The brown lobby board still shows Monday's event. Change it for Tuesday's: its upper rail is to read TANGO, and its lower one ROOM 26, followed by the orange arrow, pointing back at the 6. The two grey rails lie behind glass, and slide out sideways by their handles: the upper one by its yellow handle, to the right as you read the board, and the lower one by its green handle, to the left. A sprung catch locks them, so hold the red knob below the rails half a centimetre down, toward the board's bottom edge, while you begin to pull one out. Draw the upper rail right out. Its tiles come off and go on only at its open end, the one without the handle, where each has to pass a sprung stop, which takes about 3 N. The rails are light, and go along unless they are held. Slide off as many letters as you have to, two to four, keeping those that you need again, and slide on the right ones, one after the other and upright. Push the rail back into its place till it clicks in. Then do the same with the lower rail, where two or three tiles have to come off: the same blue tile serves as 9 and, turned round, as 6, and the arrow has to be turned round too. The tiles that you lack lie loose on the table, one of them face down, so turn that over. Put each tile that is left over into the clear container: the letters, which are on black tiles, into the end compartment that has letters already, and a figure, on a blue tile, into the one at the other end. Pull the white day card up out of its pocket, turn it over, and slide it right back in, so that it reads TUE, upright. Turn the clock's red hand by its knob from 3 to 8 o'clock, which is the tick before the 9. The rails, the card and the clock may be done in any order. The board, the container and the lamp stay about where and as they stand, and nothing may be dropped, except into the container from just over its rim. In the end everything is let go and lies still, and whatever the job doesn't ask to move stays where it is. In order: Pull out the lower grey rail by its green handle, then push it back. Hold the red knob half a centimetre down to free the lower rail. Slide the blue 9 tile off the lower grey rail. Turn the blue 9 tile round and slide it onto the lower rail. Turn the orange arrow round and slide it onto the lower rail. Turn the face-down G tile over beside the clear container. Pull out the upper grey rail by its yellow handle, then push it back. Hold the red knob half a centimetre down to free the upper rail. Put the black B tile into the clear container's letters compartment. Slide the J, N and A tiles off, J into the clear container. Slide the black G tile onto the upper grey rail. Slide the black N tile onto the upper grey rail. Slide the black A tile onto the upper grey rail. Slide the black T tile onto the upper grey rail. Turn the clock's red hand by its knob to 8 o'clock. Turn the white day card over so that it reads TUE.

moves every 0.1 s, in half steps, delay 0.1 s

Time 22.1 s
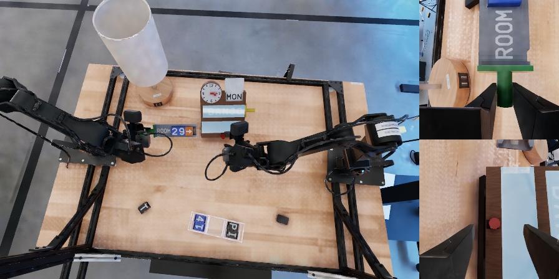C570 R516709329449561560500430571045 L447706338543570556500562422014

hold
hold
hold
hold
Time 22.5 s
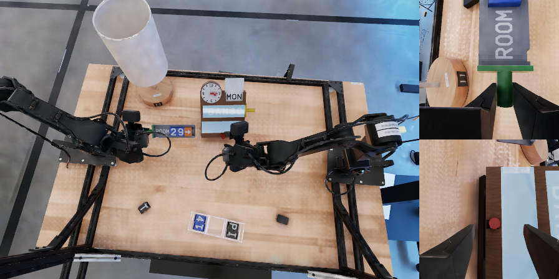C570 R516709329449561560500430571045 L447705337544571555500561421014

L506504493496500502490
L524512475484502502490
L548524450468504502490
L571534425458504502490
L584542409452506505490
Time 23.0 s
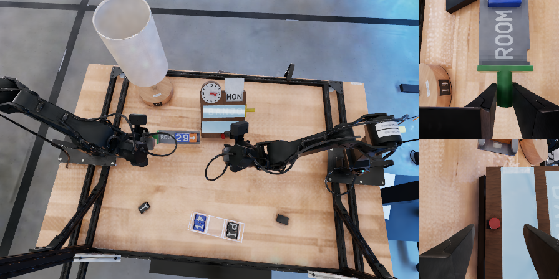C570 R516709329449561560500430571045 L453709331543579544498549413014

L592546404448508504490
L589548407447508502490
L580544417453508502490
L562536435464506502490
